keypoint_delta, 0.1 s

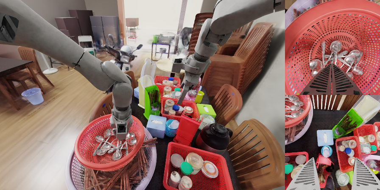R 217 371 526, -5 95 30, 34 -26 90, 119. L -112 546 363, -13 99 5, -98 -12 -15, 0. Base. Camera 746, 0 58 81, 100 -1 0

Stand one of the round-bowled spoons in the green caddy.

R500500500500500500500500500 L526499494493500487493501487 B500500500
